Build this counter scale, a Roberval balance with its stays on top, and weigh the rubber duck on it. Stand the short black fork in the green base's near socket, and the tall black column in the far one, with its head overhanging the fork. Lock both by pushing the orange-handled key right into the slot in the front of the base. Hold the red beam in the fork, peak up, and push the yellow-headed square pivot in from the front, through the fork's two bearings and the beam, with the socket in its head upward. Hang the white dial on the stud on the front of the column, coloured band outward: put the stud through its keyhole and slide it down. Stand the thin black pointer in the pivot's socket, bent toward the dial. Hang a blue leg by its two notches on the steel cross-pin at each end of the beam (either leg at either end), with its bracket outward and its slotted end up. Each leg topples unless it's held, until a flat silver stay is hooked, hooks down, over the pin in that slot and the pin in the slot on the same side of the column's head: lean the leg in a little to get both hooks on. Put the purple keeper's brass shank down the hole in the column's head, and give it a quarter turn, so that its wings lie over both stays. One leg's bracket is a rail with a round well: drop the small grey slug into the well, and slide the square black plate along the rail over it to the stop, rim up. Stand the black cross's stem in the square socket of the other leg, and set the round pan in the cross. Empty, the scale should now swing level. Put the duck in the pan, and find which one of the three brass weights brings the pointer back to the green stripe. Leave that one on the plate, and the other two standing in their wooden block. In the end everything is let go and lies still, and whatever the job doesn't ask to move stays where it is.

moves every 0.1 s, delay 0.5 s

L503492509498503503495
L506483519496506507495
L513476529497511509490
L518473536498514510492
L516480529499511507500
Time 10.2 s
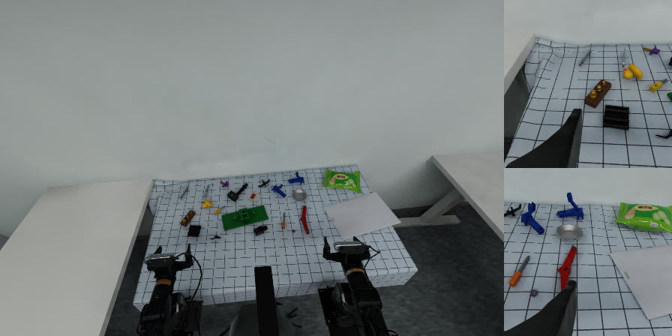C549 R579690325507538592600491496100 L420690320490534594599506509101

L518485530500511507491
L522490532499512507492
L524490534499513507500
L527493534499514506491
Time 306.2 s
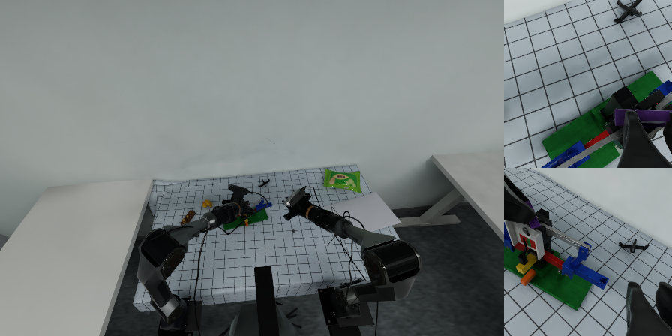C549 R531689368448549570575487565015 L484702374517575564595504470024

L500499499500481498490
L500499499500481498490
L500499500500482498490
L500499500500482498490
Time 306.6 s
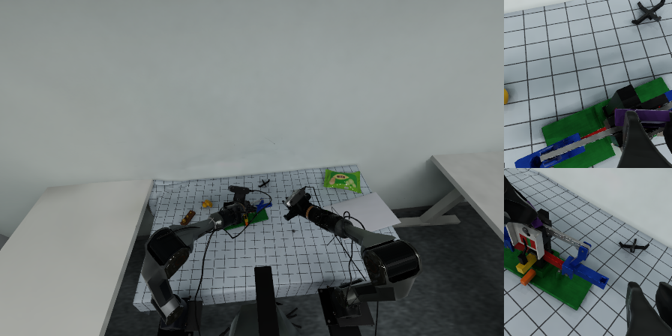C549 R531689368448549570575487565015 L484702374505575566599503489024

L500498500500481498490
L499499499499481498490
L499499499499486498490
L499499499499491498490
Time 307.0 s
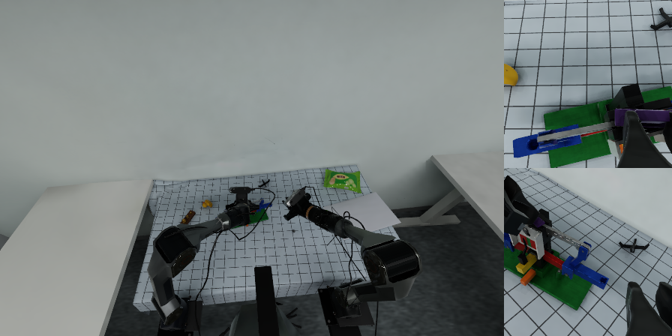C549 R531689368448549570575487565015 L484701374493574566600503506024

L499499499500495498490
L499499499500496498490
L499499499500496498490
L499499499499496498490
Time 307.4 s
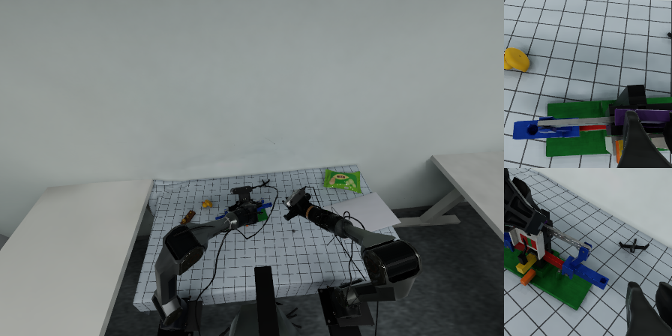C549 R531689368448549570575487565015 L484701374484574565598503521024

L500499499500497498490
hold
hold
hold
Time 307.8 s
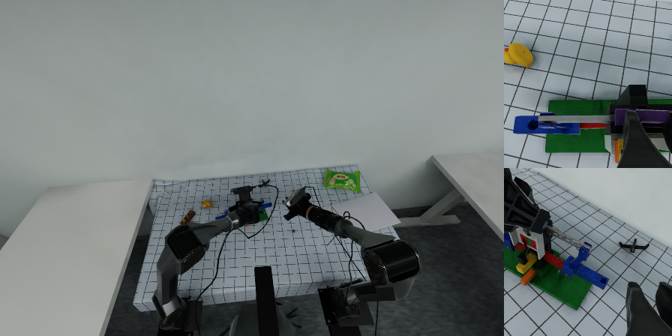C549 R531689368448549570575487565015 L484701374483574565597502523024

hold
R506505506498504498500 L501500500500501500517
R512510513495508497500 L501500500500501501517
R519516519492513495500 L503492492500502501514
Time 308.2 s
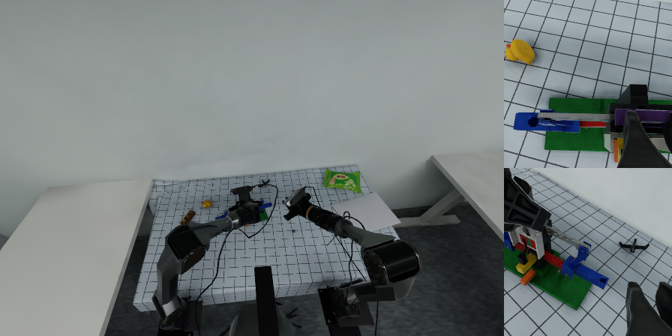C549 R531689368448549570575487565015 L483702374482575564597502525024

R523520522491516495500 L504478487
R526524520489518494505 L503471483
R526527518487518494505 L502466482501503500500
R525529515485517494505 L496469485497505501500
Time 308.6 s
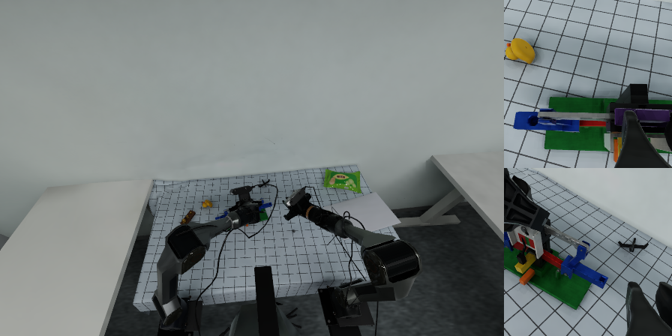C549 R532689369451551571576487563015 L483703373482576563597502526039

R523530512485517494500 L491472487495508502500
R521531507484516495500 L484475488492512502500
R519531503483516496500 L479476490490515502500
R515532498482516496505 L473476491490517501500
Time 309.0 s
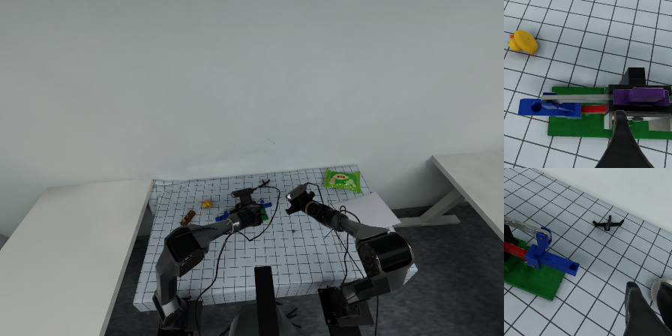C549 R541696377468561573587487549019 L485699368482576562597503525039

R513532494481515497505 L472476490490520499500
R510531490480514498505 L472475489493523497500
R507531487479513498500 L474474490497525495500
R503530483478512498500 L474473491502525494500
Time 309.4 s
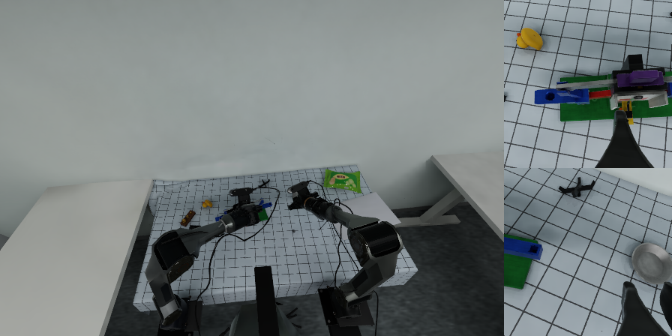C549 R549705380486574566593487535021 L482693363486582555599507514039

R501530481478511499500 L474472491505525493500
R497528478478510500500 L474472492509525493500
R494526476477509501500 L475472492512525493500
R491524473477508501500 L484477497511517495500
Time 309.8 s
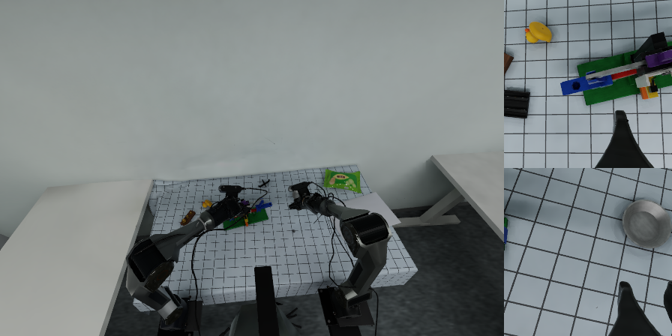C549 R553715378500588548598490519028 L470687357500589545599505489039

R489522472476507502500 L493482501509510497500
R487519472478506503500 L498487505507503498500
R486515474480505503500 L499488506506501499500
R487512477483504502500 L499489506506500499500
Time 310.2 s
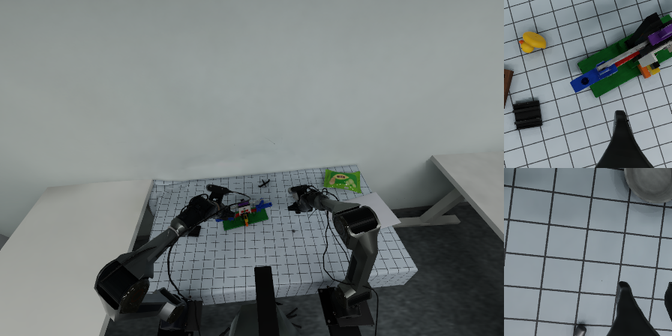C549 R554723372505596526599492509028 L461682352518588545593499464039

R490508484488502501500 L499488506506500499500
R491506486490501502500 L499490505505500499500
R491505487491501502500 L499494504503500500500
R491505487491501502500 L499497503
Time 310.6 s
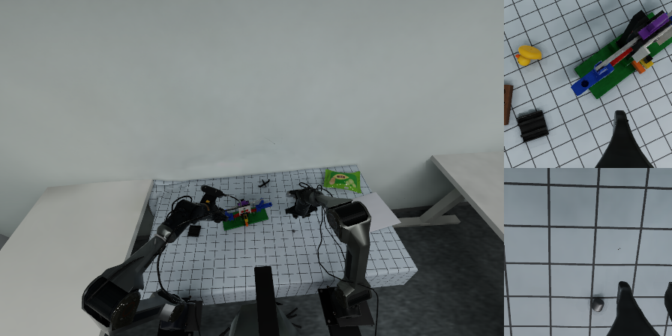C549 R551728366505600507600495503028 L461681351521587545591499459039

R491505487491501502500 L499498501
R491505487491500502500 L499498501
R491505487491500502500
R492504489492500501500
